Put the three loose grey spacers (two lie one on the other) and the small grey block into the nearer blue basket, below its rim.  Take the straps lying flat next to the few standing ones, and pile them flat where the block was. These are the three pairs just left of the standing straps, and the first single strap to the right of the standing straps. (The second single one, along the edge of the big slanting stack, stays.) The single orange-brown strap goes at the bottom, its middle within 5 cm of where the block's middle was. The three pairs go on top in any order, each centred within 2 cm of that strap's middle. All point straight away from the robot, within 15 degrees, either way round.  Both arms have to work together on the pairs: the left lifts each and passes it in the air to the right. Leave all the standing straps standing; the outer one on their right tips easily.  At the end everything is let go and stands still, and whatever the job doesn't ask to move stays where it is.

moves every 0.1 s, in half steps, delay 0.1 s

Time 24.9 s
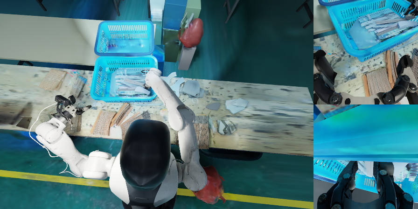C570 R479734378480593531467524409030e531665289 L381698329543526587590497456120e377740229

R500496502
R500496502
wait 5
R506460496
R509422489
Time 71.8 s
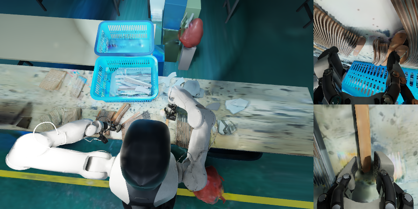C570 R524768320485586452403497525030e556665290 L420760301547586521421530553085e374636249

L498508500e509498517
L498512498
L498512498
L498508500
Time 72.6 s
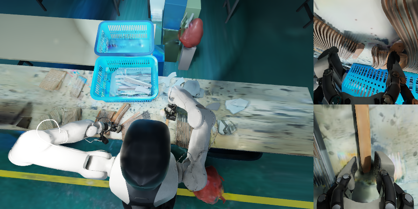C570 R524768320485586452403497525031e556665290 L420763300547586521421531553085e374638253

L498504498
hold
hold
hold
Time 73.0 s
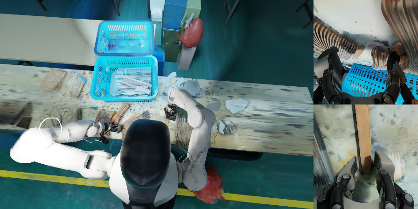C570 R524768320485586452403497525031e556665290 L420764300547586521421530553085e375638255

R498478502 L501500510
R496456504 L505500520
R486454505500518500507 L507500522
R478464502500534500507 L507500522
R470474496500544500500 L507500522e507502520
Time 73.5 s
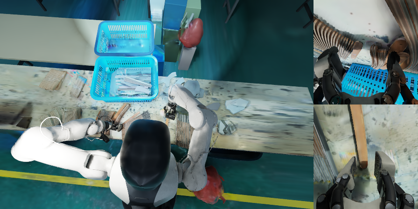C570 R522761320480586453406497533035e557661288 L421764303547586521421530553085e375638256

R464478494502548500500 L507500522e509500521
R463480492500548502500 L507502522
R463478492500548502500 L509502521
R463478492500548500500e496454472 L511500521
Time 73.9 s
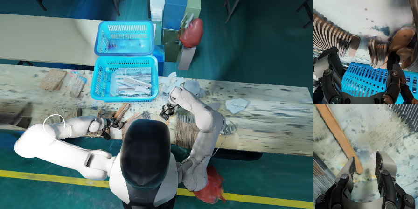C570 R514757319465586463424496565038e563656284 L423764308547586521421530553085e376639260

R463478490500548500500e476442470 L511500521
R473482492500548496500 L514500527
R473482492500548498500 L516500529
R469482492500548498500 L516500531
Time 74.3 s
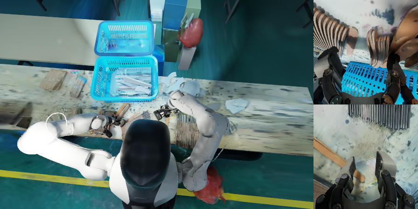C570 R505753317452585478453496588038e561647278 L426764313547586521421530553085e376641263

R469482490500548498500 L516502529
R471484490500548498500 L516502529
R471484490500548496500 L518500529
R485490493500526496500 L518500531
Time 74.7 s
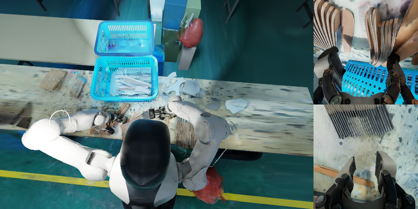C570 R497749316447585497489497599038e555638271 L429764319547586521421531553085e377643267

R500496496e502496494 L516502531
Re510502501 L516502529
L518500529
L518500529
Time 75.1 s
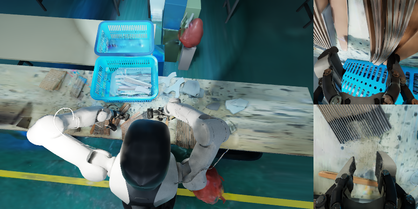C570 R496749315448585501496497600038e553635269 L433763325547586521421531553085e379644271

L518502529
L511508515
L502512504
L494510496
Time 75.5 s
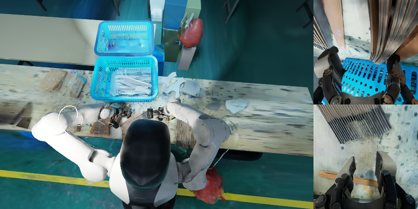C570 R496749315448585501496497600038e553635269 L436764329547586521421531553085e381645275

L490504495
L485502493
L485500493
L485500493
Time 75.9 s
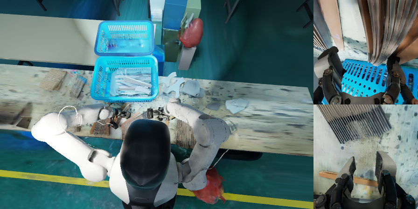C570 R496749315448585501496497600038e553635269 L434765328547586521421530553085e381646274

L487500493
L492500497
L496498498
L500488498
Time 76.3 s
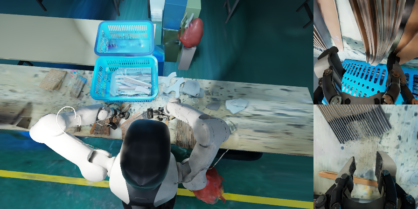C570 R496749315448585501496497600038e553635269 L432765327547586521421530553085e380645273

L502480498
L500470500
L496464500
L469478514507492514460
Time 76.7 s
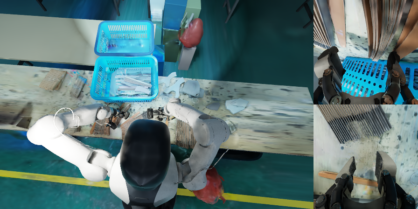C570 R496749315448585501496497600038e553635269 L432760327547586521421531553085e380642270

L444494528514486529460
L432504531516482535460
L428510533519482537474
L457508517509490521486
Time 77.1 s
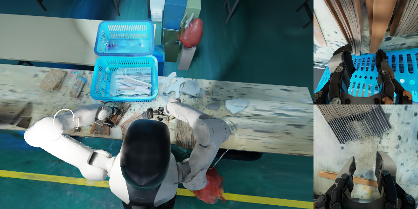C570 R496749315448585501496497600038e553635269 L420759333526590534411508546037e383638268

L490504499500498506500
L498502496
hold
hold
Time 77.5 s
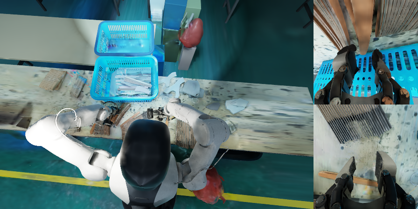C570 R496749315448585501496497600038e553635269 L417760334519591537410501544028e385637269

hold
L500504502
L502506504
L507508508
L504504506
L504506506
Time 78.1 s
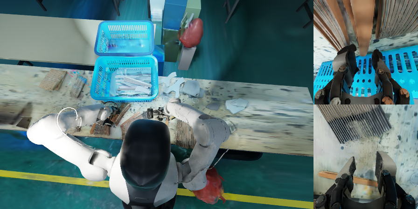C570 R496749315448585501496497600038e553635269 L418761334519591537410501543028e386638271

L504508506
L504510506
L502506504
L502506504
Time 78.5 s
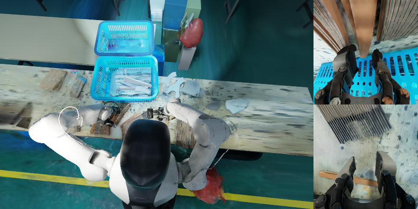C570 R496749315448585501496497600038e553635269 L418763335519591537410501543028e386639272

L502506506
L502508506
L502506506
L502508504
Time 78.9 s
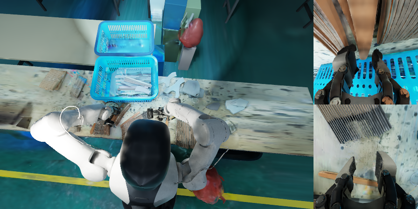C570 R496749315448585501496497600038e553635269 L418764336519591537410501543028e386640274

L502508502
L500506502
L500502502502500500480
L502500502502500500480
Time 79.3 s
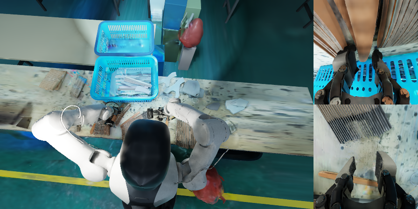C570 R496749315448585501496497600038e553635269 L418765336519591537410501543024e386641275

L502500500500500500488
L502500500500500500488
L502500500500500500488
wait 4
L502478496
L503454490
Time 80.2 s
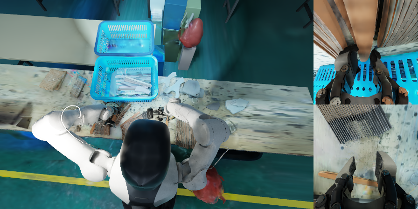C570 R496749315448585501496497600038e553635269 L419765336519591537410501543021e386640274

L528444472500510500490
L553446454502520500490
L571456451502526500490
L577464455500528500490
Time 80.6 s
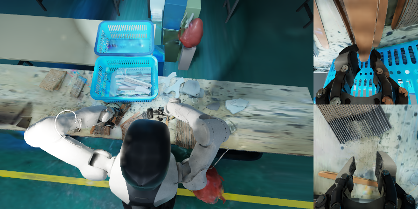C570 R496749315448585501496497600038e553635269 L426755329522591535414501551021e388634267

L570476469500534500490
L561486480502538500490
L557492484502538500490
L559494486500536500490
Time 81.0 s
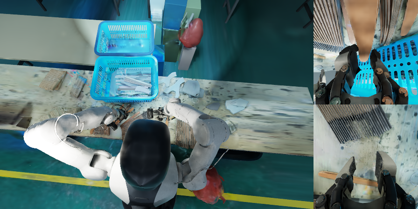C570 R496749315448585501496497600038e553635269 L440751322531591529429501571021e391630265

L561494488500536502490
L561494488500538502490
L561494488500538500490
L561496488502536500490
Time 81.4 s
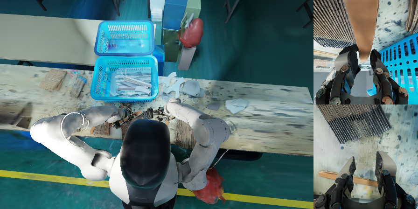C570 R496749315448585501496497600038e553635269 L453750319537591519451501587021e396630269

L563496488502536500490
L563494486500538500490
L561494490500538500490
L561494490500538500490
